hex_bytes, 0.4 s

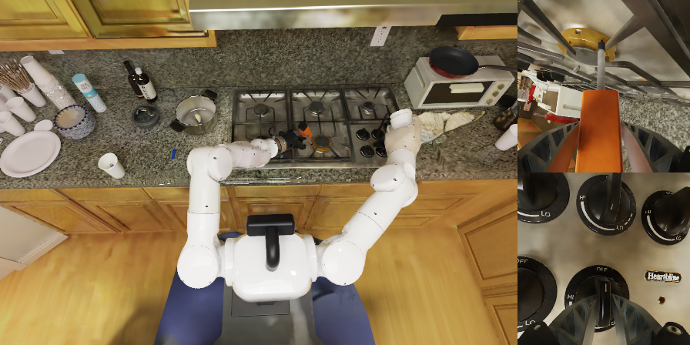R 584 1062 728, 19 93 31, 96 -24 11, 13. L 196 989 764, 73 35 59, -68 21 70, 35. Camera 1092, -1 87 49, 100 2 0

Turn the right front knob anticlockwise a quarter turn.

7FD8027FB80A7F2471FFF800800800800800800C1A
